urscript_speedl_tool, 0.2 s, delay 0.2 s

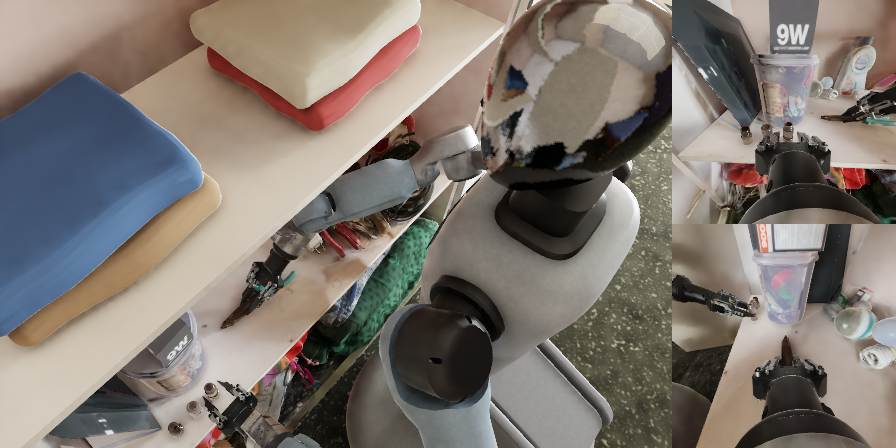R -220 1113 502, -56 63 -53, -69 0 72, 27. L -269 1092 296, -69 46 57, 64 0 77, 41. Camera 1124, 0 83 56, 100 0 0

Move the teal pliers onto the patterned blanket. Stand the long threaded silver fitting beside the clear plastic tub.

speedl(in_tool([0.000, 0.000, 0.000, 0.00, 0.00, 0.00]), a=5) # right
rq_move(255) # right
speedl(in_tool([0.004, -0.001, -0.139, 0.00, 0.00, 0.00]), a=5) # left
rq_move(153) # left
